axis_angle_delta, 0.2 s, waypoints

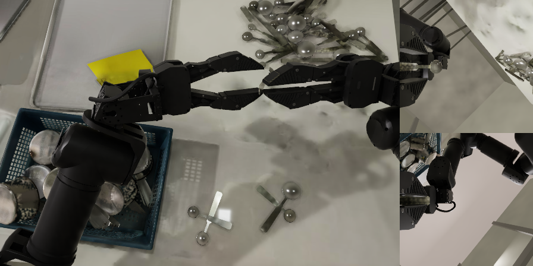R 417 -57 270, -23 97 12, 72 9 69, 13. L 451 -33 231, 25 -96 -14, 72 9 68, 39. Camera 154 39 782, 33 3 -95, 8 -100 0

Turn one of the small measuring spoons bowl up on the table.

right position: -0.1 0.0 0.0; rotation: -0.80 -0.60 0.03 0.2; gripper: 0.0
left position: -0.1 -0.5 0.2; rotation: 0.62 -0.46 0.63 0.4; gripper: 0.0
